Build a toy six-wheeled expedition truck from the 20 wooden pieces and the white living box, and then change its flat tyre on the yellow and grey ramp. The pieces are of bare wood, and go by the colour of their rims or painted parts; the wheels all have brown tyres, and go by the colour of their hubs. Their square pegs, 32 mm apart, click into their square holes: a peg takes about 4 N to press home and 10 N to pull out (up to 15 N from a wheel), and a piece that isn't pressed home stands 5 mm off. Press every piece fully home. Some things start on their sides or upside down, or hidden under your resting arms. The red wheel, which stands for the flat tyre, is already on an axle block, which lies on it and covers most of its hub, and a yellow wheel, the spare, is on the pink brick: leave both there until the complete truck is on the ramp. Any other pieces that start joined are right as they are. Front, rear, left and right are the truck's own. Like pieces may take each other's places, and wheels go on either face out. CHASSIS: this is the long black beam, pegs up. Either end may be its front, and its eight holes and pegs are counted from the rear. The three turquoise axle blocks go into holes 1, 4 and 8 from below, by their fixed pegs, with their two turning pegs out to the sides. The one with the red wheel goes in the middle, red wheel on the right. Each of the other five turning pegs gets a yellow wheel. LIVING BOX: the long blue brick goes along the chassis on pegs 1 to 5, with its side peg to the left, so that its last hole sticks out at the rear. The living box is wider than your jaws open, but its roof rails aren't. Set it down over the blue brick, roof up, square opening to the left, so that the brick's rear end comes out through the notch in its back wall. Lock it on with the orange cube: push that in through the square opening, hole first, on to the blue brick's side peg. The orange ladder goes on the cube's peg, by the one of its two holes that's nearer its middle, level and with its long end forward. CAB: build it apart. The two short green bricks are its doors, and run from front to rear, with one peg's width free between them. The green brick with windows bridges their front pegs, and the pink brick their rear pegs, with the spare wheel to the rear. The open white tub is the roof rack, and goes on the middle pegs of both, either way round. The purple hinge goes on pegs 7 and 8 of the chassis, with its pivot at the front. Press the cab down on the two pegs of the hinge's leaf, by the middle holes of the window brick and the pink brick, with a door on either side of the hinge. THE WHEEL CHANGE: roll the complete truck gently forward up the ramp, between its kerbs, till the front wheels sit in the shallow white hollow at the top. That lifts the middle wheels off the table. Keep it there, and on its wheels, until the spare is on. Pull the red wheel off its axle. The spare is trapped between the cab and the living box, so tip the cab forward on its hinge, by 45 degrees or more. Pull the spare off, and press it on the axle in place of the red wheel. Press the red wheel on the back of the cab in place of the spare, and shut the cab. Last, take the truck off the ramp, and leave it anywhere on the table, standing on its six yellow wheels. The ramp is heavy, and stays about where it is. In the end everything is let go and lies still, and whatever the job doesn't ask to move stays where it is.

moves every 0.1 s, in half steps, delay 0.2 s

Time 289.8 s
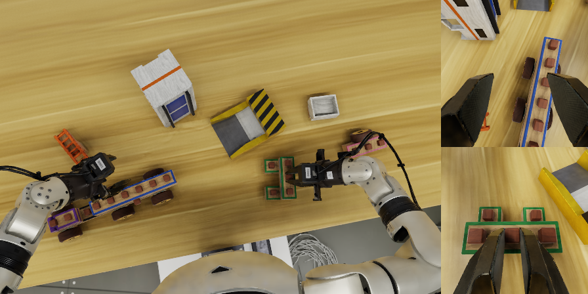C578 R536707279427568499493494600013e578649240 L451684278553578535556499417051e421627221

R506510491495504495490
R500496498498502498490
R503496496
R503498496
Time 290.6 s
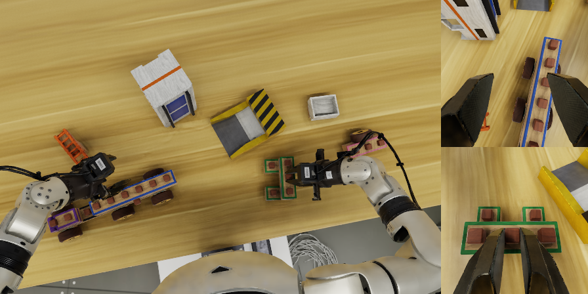C578 R536707279428569499493494600013e578649240 L451684278553578535556499417051e421627221

hold
hold
hold
R500500500500502500514
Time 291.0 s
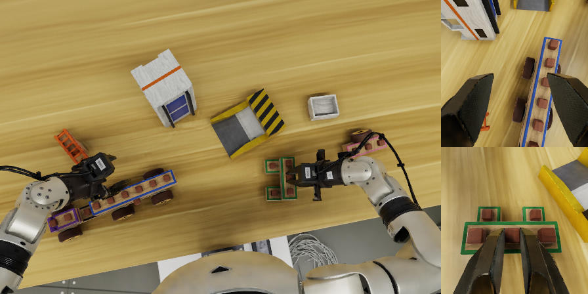C578 R537707279428570499494495600013e578649240 L451684278553578535556499417051e421627221

R500500500500500500513
R500500502500500500510
hold
hold
hold
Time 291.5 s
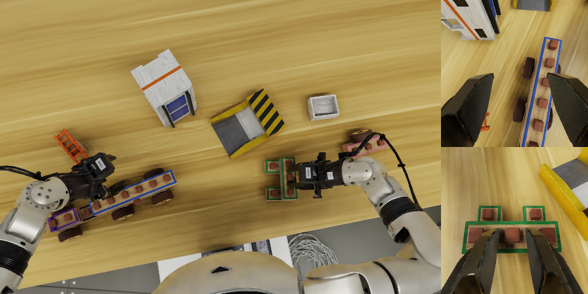C578 R537707279429570499494495600025e579648240 L451684278553578535556499417051e421627221

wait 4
R498478498
R500456498
R508450514500512500500
R518456532500526500500
R530474544500538498500
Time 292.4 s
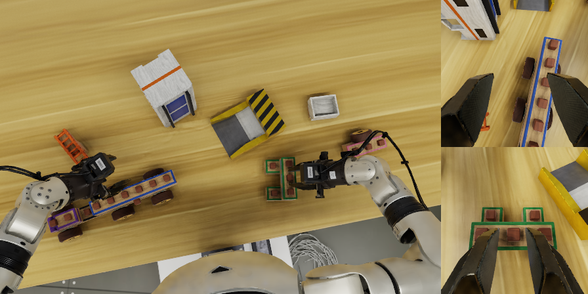C578 R538703279429571499494496600025e580645239 L451684278553578535556499417051e421627221

R537488550498542498500
R544498549498544498500
R552500549499544496500
R556500545499544494500
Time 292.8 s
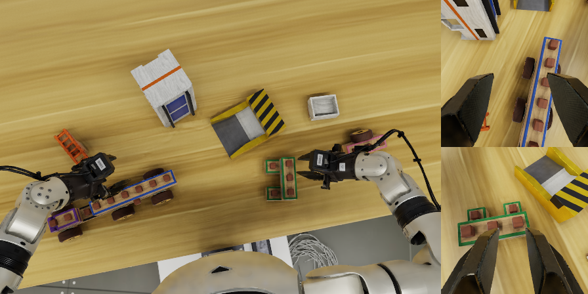C578 R543699286431571513515497599025e581641239 L451684278553578535556499417051e421627221

R561500542497544493500
R564500539497546493500
R565500535497546493500
R567500531495544493500
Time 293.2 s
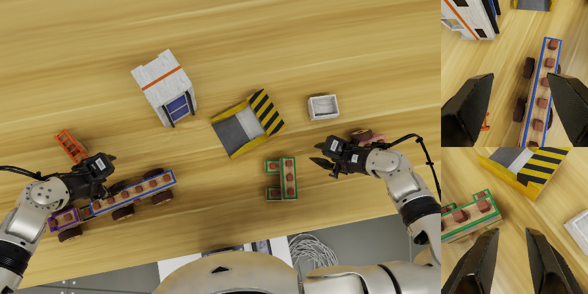C578 R553700293440574530543498590025e581640238 L451684278553578535556499417051e421627221

R570500528495544495500
R573500524495546495500
R571496522497546495500
R573498514495544493500
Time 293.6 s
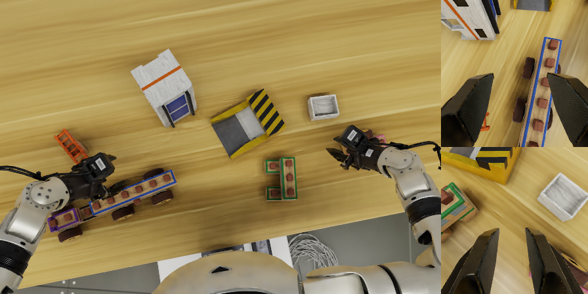C578 R564701297452577542565499576025e582640238 L451684278553578535556499417051e421627221

R573498510493544495500
R551496508495530495500
R546496503497526495500
R547496501497526495500
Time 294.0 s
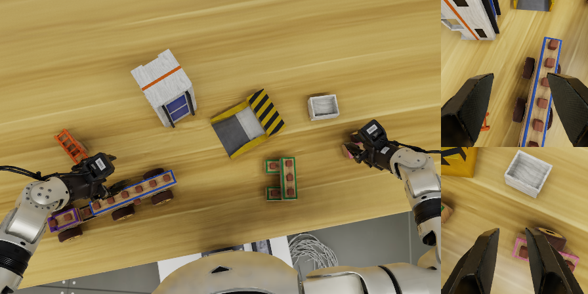C578 R575701299465580549581500558025e582639237 L451684278553578535556499417051e421627221

R547496501496526497500
R534496502496518497500
R531496500497516495500
R529494499499516496500
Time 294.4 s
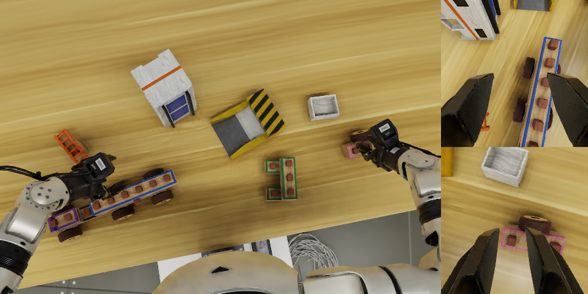C578 R580702298471581550587501549025e582638237 L451684278553578535556499417051e421627221

R529494499498516498500
R527496499498514498500
R529496499499512496500
R526494501499512496500
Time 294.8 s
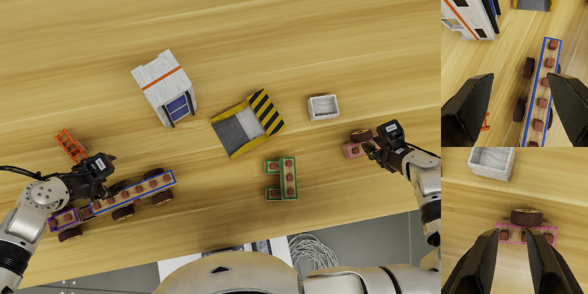C578 R583702297476583551591501541025e582638237 L451684278553578535556499417051e421627221

R527496499498512498500
R520494500498508498500
R514494503
R508494502
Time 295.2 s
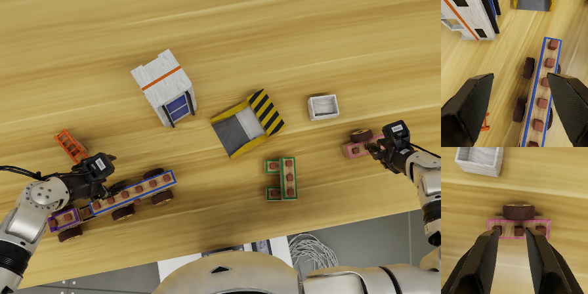C578 R586702297479583551593501536025e582638237 L451684278553578535556499417051e421627221

R508494502
R508494502
R510494502
R506496501
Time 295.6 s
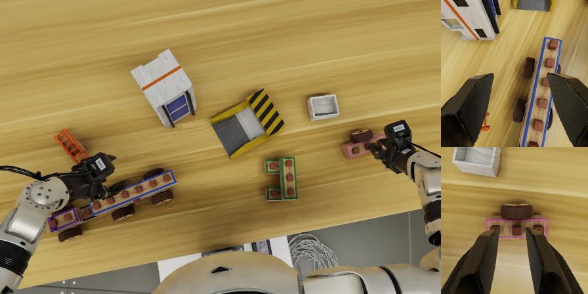C578 R587702297480584551594501535025e582638237 L451684278553578535556499417051e421627221

R504498499
hold
hold
hold
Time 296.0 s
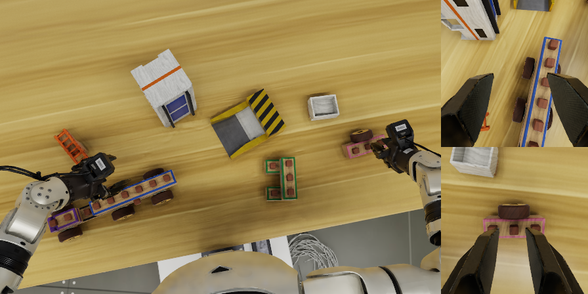C578 R588701297481584551594500534025e582637237 L451684278553578535556499417051e421627221

hold
R500522502
R502540502
R504540499499500496500
R505538493
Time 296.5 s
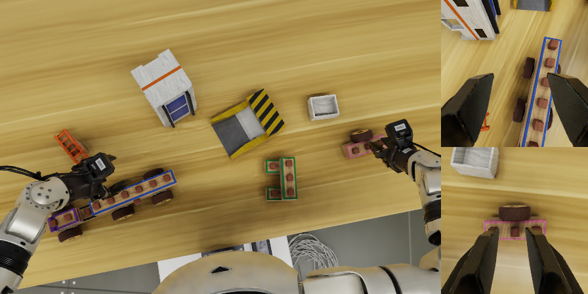C578 R587703298480583552594501534025e582639237 L451684278553578535556499417051e421627221

R503534496
R500526498
R501522496
R499522496
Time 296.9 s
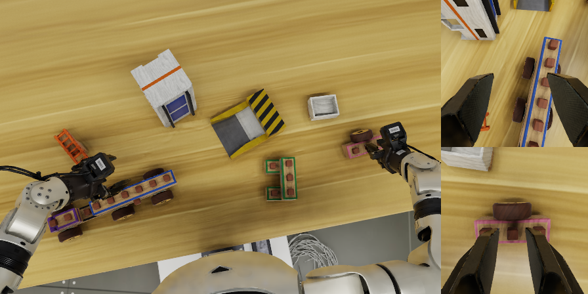C578 R588708298482583552594500533025e580643239 L451684278553578535556499417051e421627221

R496524497
R498522498
R496522497
R497522495
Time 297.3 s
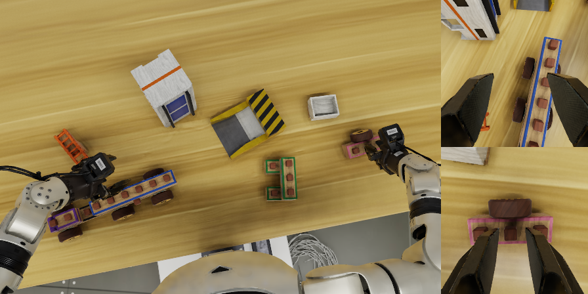C578 R588711298483583552594499533025e579646239 L451684278553578535556499417051e421627221

R497520495
R496512497
R496508497
R494506497
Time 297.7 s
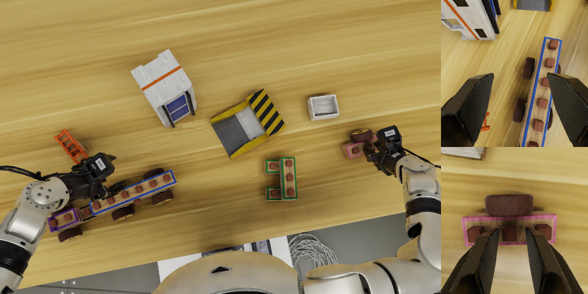C578 R588714297483583552595499533025e579648240 L451684278553578535556499417051e421627221

R494506499
R494506499
R494506497
R496504497
R496502499
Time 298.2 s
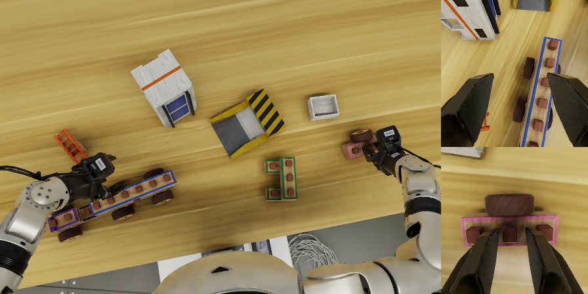C578 R588714297483584552594499533025e578648240 L451684278553578535556499417051e421627221

R498504498
R498502498
hold
R498502498
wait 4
R498502498500500500474
R498502498500500500474
R500502498498500502487
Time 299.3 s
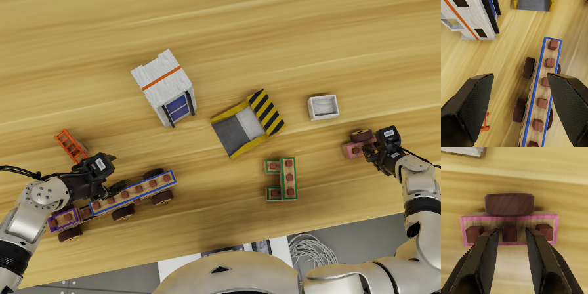C578 R588714297482584552594499534013e578648240 L451684278553578535556499417051e421627221

R500502498498500502487
R502502498500500500487
hold
hold
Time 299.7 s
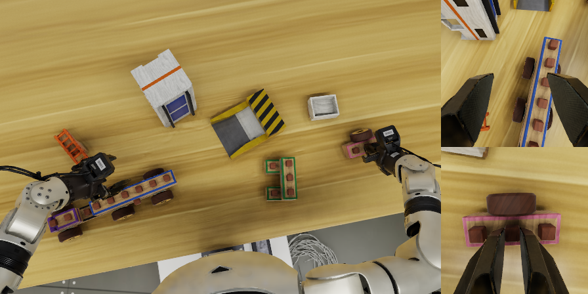C578 R588714298482584552594499534013e578648240 L451684278553578535556499417051e421627221

hold
hold
R494470499498498500490
R490436500498496502490
R456410508497482504490
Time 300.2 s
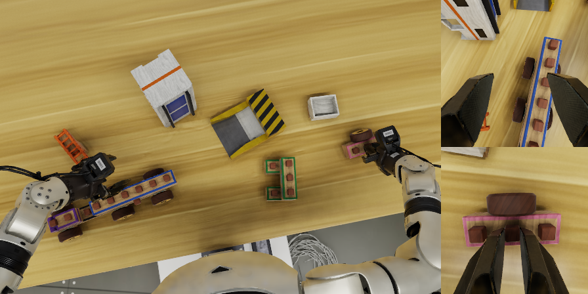C578 R588714297482584551594499535013e579647240 L451684278553578535556499417051e421627221

R424398524501468506490
R407406519498458508490
R408414511497456507490
R411420507497454504490
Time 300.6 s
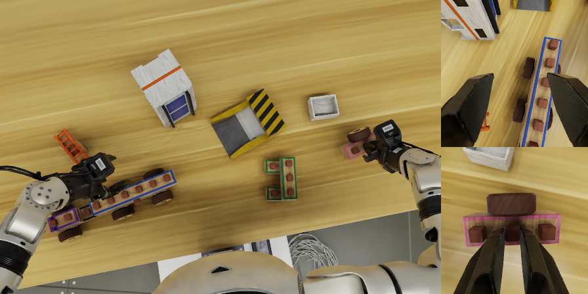C578 R579700296474587542587502549013e582636239 L451684278553578535556499417051e421627221

R414426502498454502490
R422436495496452499490
R429444490496452497490
R438456486495454493490
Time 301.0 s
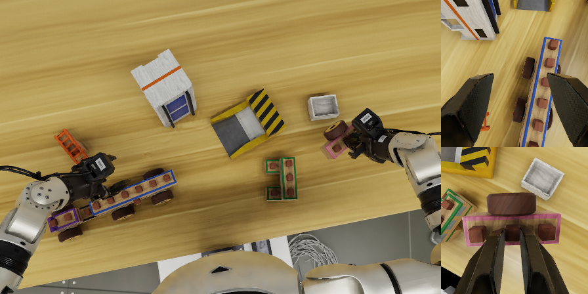C578 R563688297461587530570507571013e582629242 L451684278553578535556499417051e421627221

R442464483498454491490
R447476482498454487490
R449486478498454487490
R453498479501454486490
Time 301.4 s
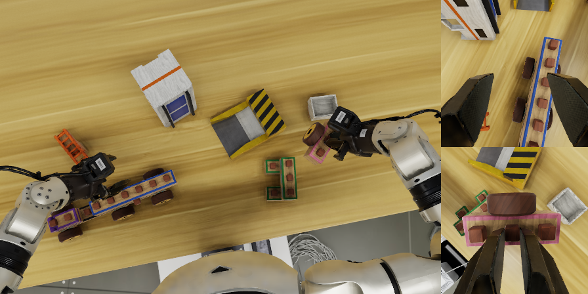C578 R553683295457589517550508586013e581628245 L451684278553578535556499417051e421627221

R459506478503456486490
R463518481505456485490
R470524484507460485490
R479520492506470489490
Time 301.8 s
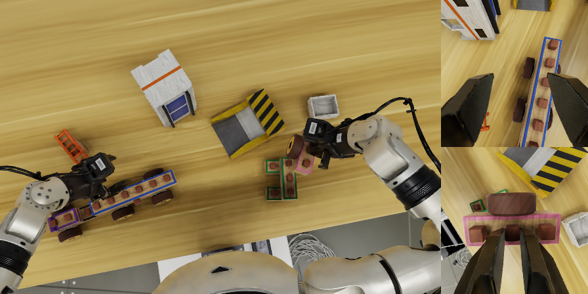C578 R543684290461592503522506597013e579630249 L451684278553578535556499417051e421627221

R487518495506478491490
R488514500507482493490
R487512502507484495490
R489508504509486498490
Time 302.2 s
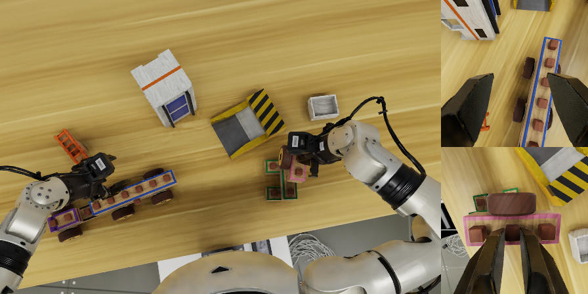C578 R540689287467594498509505599013e578633251 L451684278553578535556499417051e421627221

R489506506509486498490
R491504506509488498490
R491506504507488497490
R491504506507488497490
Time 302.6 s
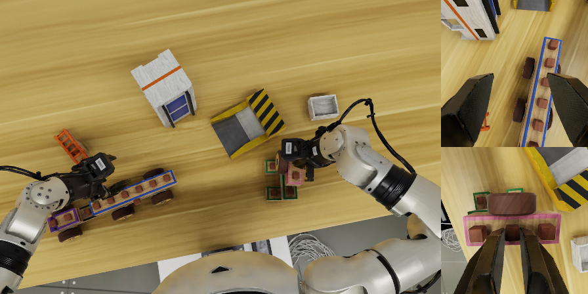C578 R539692286469595496502504600013e577635252 L451684278553578535556499417051e421627221

R491498506506492499490
R494494509506494501490
R496490509506496501490
R496490509506498501490
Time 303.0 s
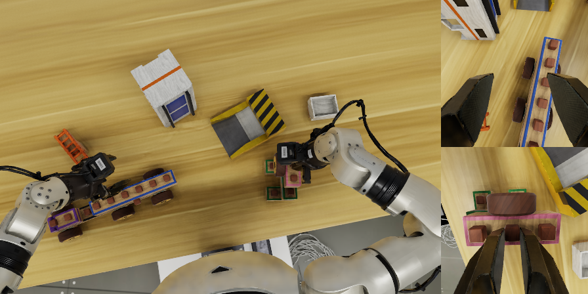C578 R538694285471596496497504600013e577636253 L451684278553578535556499417051e421627221

R498490510
R498490510
R496492509
R497492507
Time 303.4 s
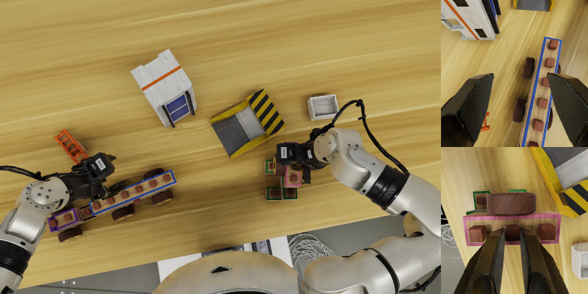C578 R538694286471596496496503600013e577636253 L451684278553578535556499417051e421627221

R497494504
hold
hold
hold
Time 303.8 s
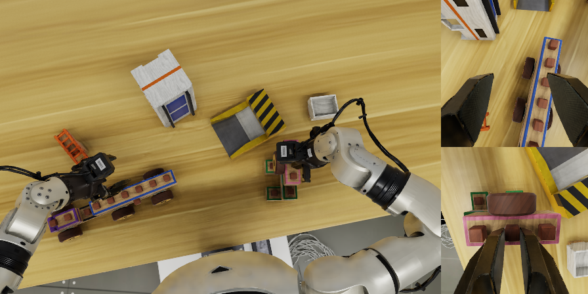C578 R537693286471596498496501600013e577636253 L451684278553578535556499417051e421627221

hold
R486502487
R471502472
R459504460500498500490
R457506457502498502490
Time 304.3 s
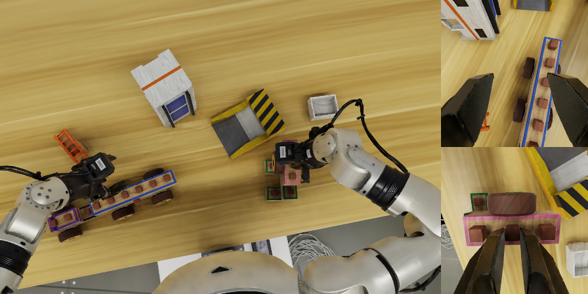C578 R536693286471596499496500600013e576636253 L451684278553578535556499417051e421627221

R473504472
R487520483
R496532491
R498536491
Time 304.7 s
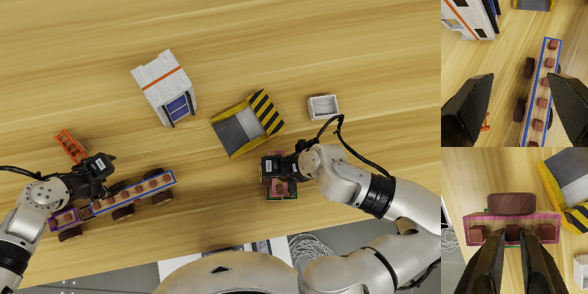C578 R530693280469595500495499600013e575639254 L451684278553578535556499417051e421627221

R501532494
R501528494
R501526494
R501522494
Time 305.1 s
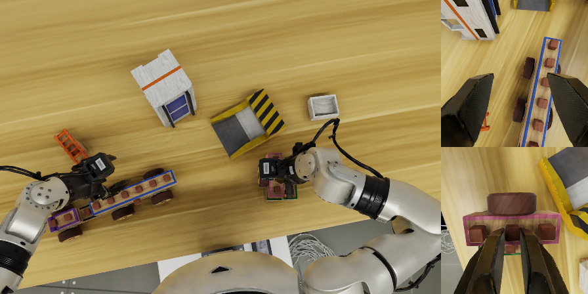C578 R529698280469595500496499600013e575641254 L451684278553578535556499417051e421627221

R503522493
R503522493
R503524493
R501516494
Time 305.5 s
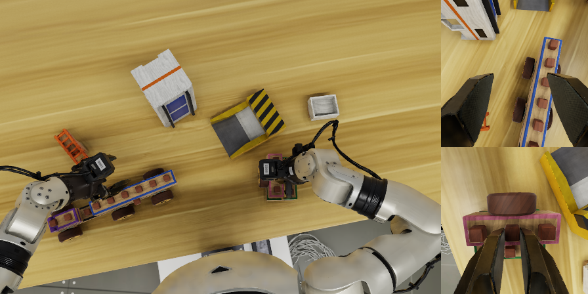C578 R530701280470595500496499600013e575643253 L451684278553578535556499417051e421627221

R499512494
R500508492
R500506492
R500506492
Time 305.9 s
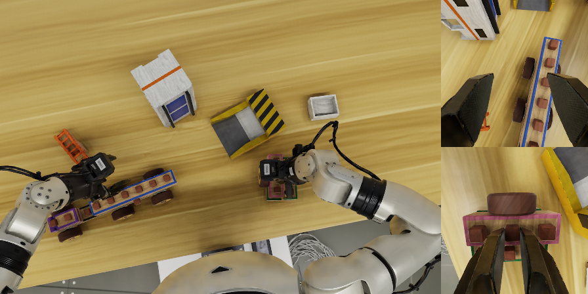C578 R530703280470595500496499600013e575643253 L451684278553578535556499417051e421627221

R500506492
R499504494
R499502496
R499502496
hold
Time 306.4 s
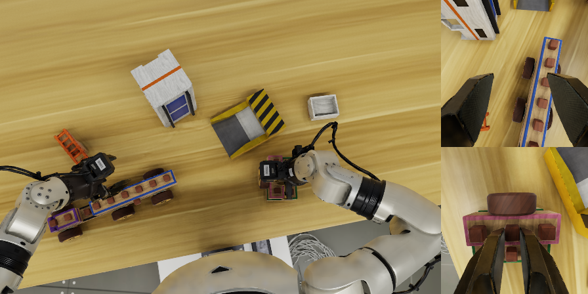C578 R530703279470595499495499600013e575644253 L451684278553578535556499417051e421627221

hold
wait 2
R500502500498500498490
R502506500
R504508501
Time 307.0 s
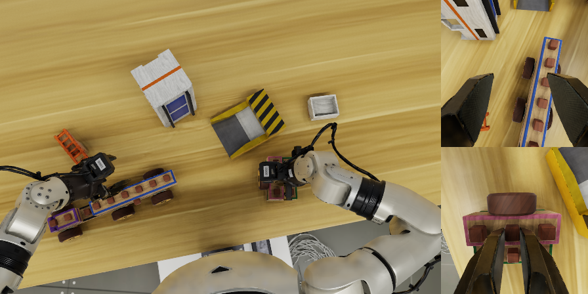C578 R530704279470595499495500600013e575644253 L451684278553578535556499417051e421627221

R504508503
R500508500
R500508500
R500508500
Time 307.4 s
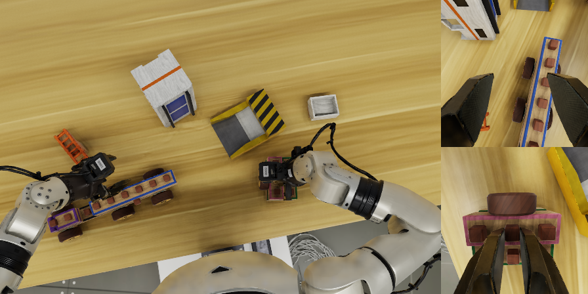C578 R530705279471596498495500600013e574645253 L451684278553578535556499417051e421627221

R500510500
R502506500
R502504500
hold
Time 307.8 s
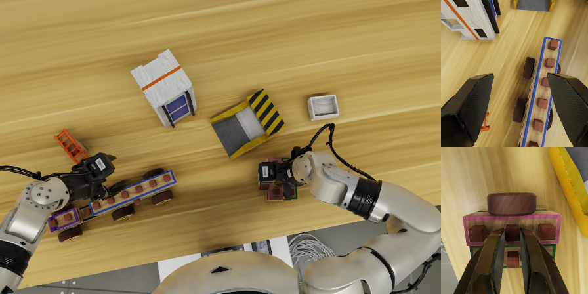C578 R530706279471596498495500600013e574645253 L451684278553578535556499417051e421627221

hold
hold
hold
hold
R503510496
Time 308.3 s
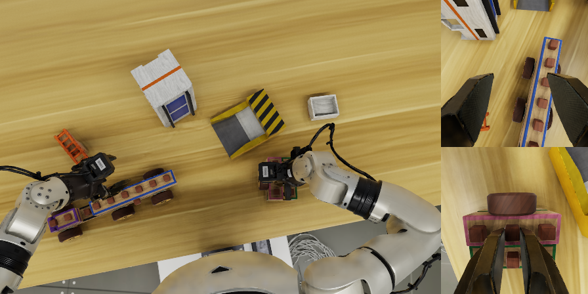C578 R530706279470596498495500600013e574645253 L451684278553578535556499417051e421627221

R503516496498500500490
R505520493494502497490
R508518489493502497490
R507518487494502497490
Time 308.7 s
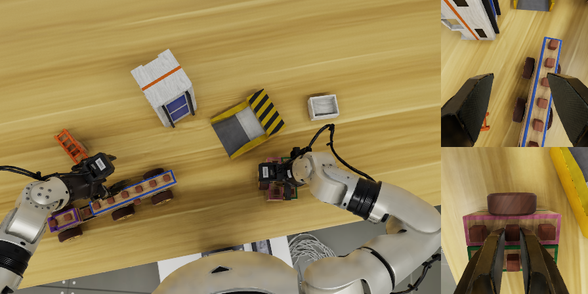C578 R530707279470595498494500600013e574646253 L451684278553578535556499417051e421627221

R507516487494502497490
R506516489496504497490
R501508494498502498490
R498498502502500500490
